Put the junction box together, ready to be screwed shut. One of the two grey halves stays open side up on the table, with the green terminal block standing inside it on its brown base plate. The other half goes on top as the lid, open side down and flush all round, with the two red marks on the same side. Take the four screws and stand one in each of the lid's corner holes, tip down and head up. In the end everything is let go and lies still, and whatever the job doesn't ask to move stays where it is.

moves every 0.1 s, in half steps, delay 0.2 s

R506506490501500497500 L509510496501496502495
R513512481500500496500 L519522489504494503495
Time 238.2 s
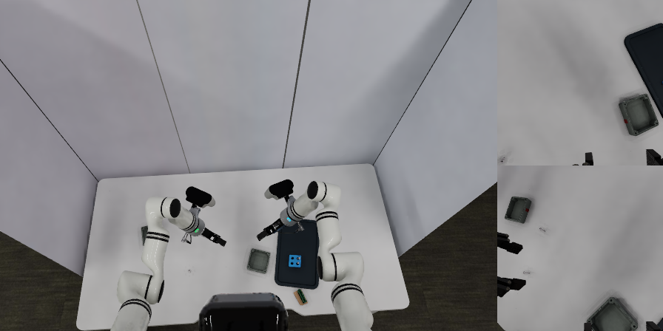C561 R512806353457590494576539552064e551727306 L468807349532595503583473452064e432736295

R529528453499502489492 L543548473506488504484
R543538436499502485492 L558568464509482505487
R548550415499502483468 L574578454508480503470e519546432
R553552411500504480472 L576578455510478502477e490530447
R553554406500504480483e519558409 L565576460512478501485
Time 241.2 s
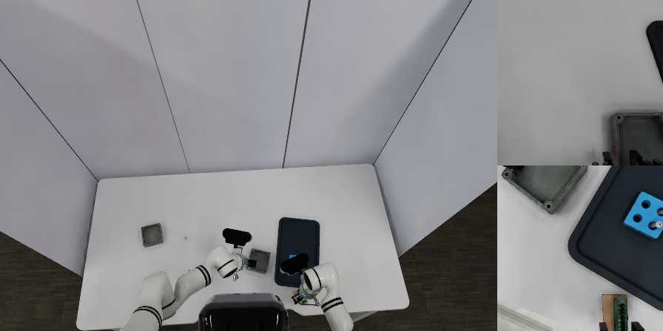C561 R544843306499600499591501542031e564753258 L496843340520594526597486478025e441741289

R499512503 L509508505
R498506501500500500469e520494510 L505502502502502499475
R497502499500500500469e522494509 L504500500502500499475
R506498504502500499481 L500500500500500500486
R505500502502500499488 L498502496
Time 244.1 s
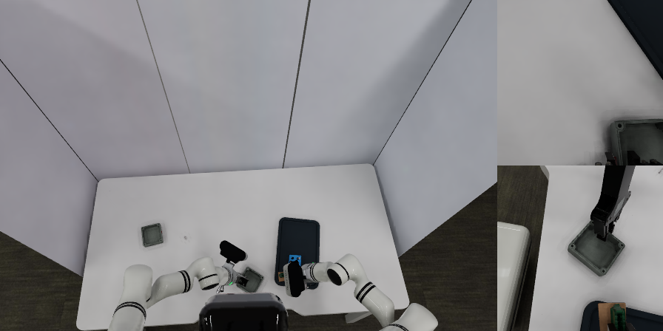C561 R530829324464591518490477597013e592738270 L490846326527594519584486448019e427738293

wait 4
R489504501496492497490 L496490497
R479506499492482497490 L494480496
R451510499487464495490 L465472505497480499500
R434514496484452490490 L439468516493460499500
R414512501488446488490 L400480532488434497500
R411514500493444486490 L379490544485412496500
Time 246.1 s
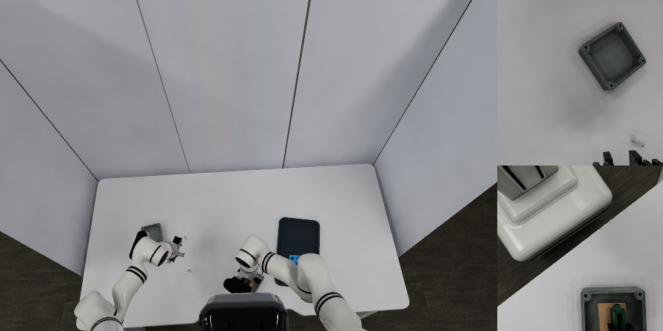C561 R497843323501600500416500554013e535733298 L427836352500595532521469593024e408740279

R493504499499500503514 L447514529504458494500e526504518
R493502499499500503512 L482520513501484497500
R496500497500500500510 L501512506501494497500
L499502503
R496500497
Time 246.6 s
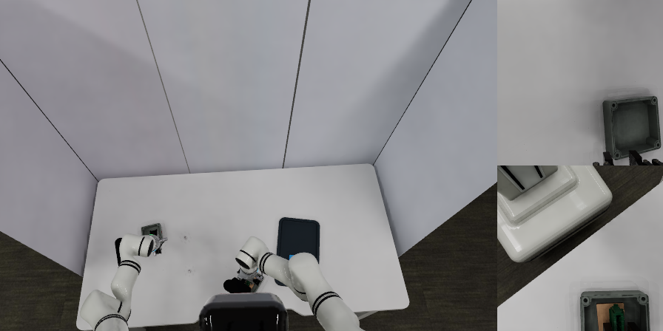C561 R497845323500600500416500554022e532731298 L410839358492594533477466591024e411741281

R498502496
hold
hold
hold
L494504501
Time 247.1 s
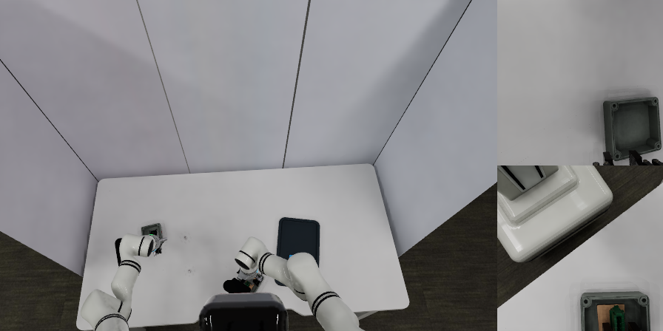C561 R496845323500600500416500554023e532731299 L410840358492594533476466591024e411741282

L487510500
L475520499
L466524498
L472524502
L483520506
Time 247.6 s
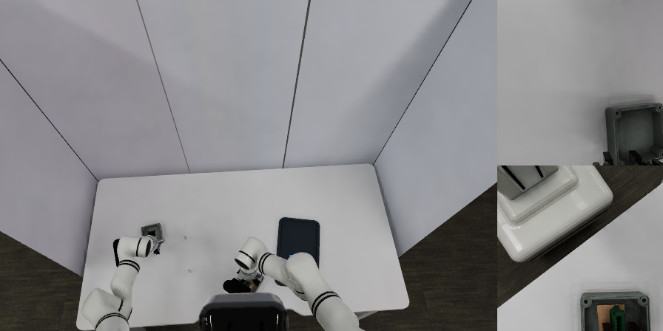C561 R496845323500600500416500554023e532731299 L407842358493594533477466591024e412740283

L497514508
L503512505
L502506504500500500476
L501502502500500500476
L500500500500500500486
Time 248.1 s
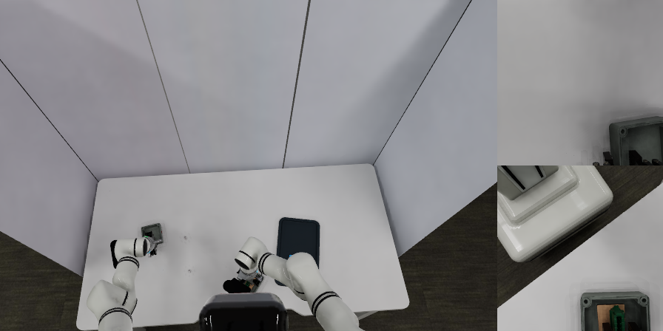C561 R496845323500600500416500554023e532731299 L404847359492594533476466591019e415738287

L500500500500500500495
L500500500500500500495
L499500498498500501495
hold
hold
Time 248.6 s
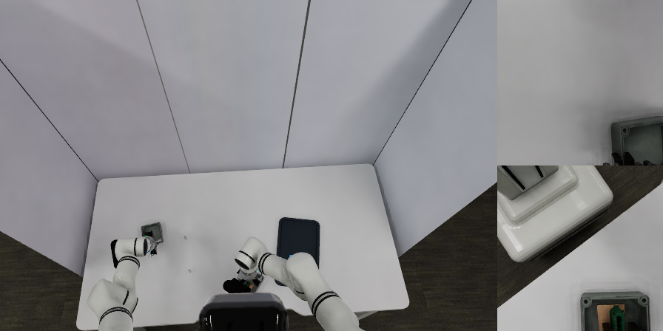C561 R496845323500600500416500554023e532731299 L404847359492594533476466591006e415738288

hold
hold
R500490500 L499492498
R500480500 L500482500
R504458503497496508500 L513468494498484492495
R506442504493490514500 L524458484495468485495
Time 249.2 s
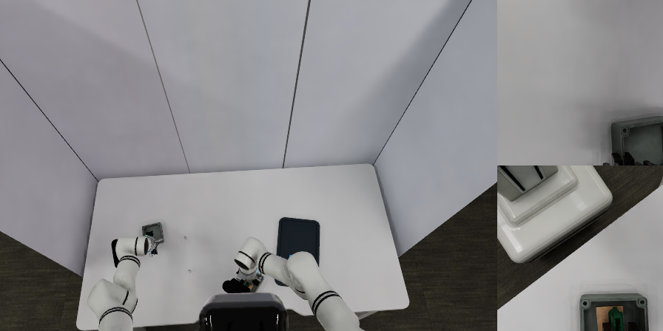C561 R496844322500600500416500554023e535730300 L405845359492594533476466591006e415738287

R516426510488482535508 L549458477491448476495
R515418508483474552508 L565462469486430467495
R528416513491476562512 L583464465481426465495
R527416510499478569508 L587464464478424466495
R526418503512484572510 L589462469477424469495
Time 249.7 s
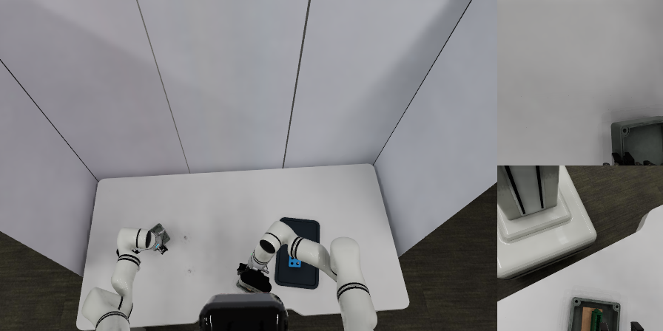C561 R493826321470595488410476536031e559727305 L416836354500597523432483571006e413740284

R527422501520492570507 L590462471473422471495
R523426493530500563507 L591462468468422475495
R518428491534508559500 L591460468467424478495
R512450488526508541500 L590460466465424481495
R508470489514508524500 L588462465461424483495
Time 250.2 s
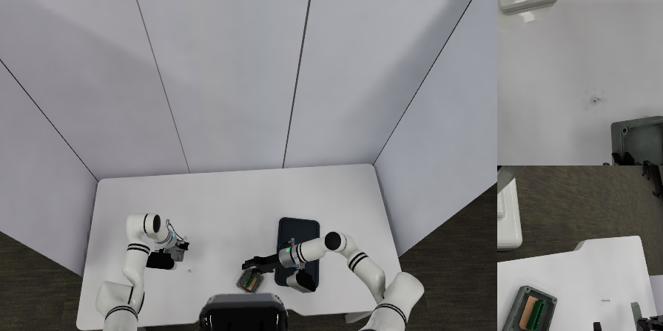C561 R496805323424565494435425513043e587733287 L436827346514599506401513511005e419739289

R499482494508504512500 L590462466458426487495
R500496496 L590460466455426490495
L591460468455428495495
L590460466453428498495
L588460465452430501495
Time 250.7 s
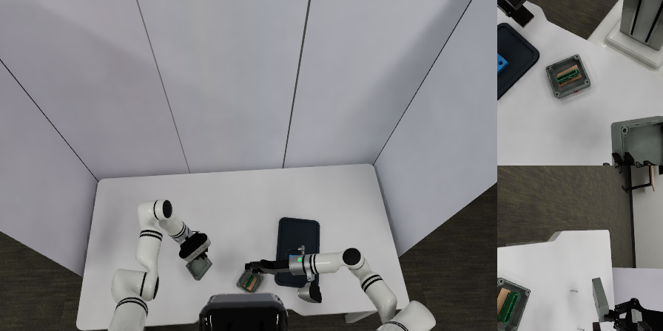C561 R497797322412547506453412503045e591739272 L460817336531594485430512430005e430734297

L584462467453434502495
L563472475465454501495
L542480482477472502495
L520490491487486502495
L510494498
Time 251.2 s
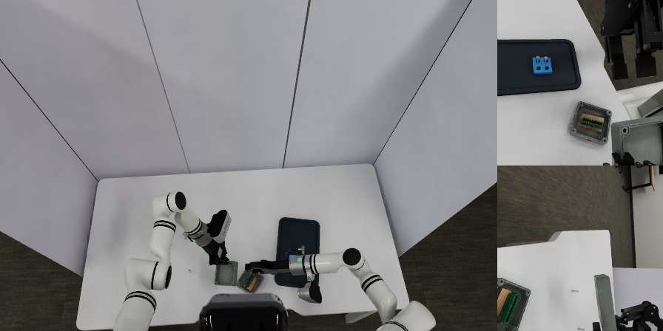C561 R497797322412547506453412503045e591739272 L479808329542586472479479405005e438729302

hold
hold
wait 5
R492506497503498501500
R486512493505498502500
R472522487505496502495
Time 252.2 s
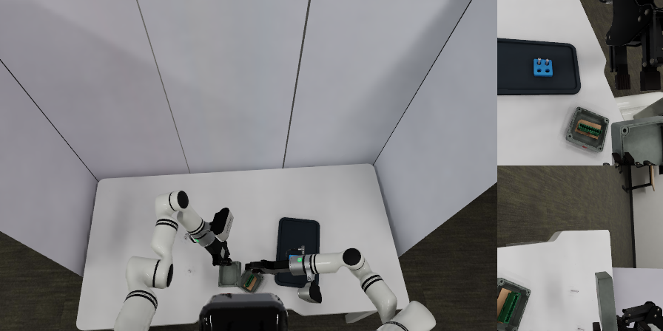C561 R497797322412547506453412503045e590739272 L481807328543585470482475405005e439728303

R463530482508494503495
R461526487505496502500
R464518495
R475512499
R482508500
